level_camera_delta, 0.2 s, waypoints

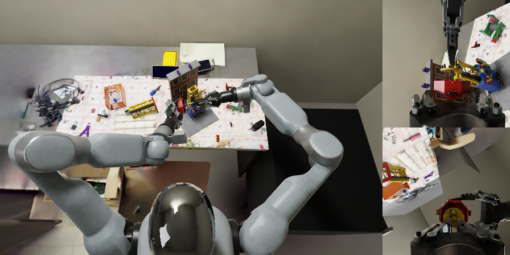R 5 896 536, -97 19 -12, 0 -52 -86, 10. L -53 908 528, 24 46 86, 24 83 -51, 65. Camera 1221, 0 90 43, 100 0 0

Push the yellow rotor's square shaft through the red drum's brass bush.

R493502498500500501490 L500500501501501501458
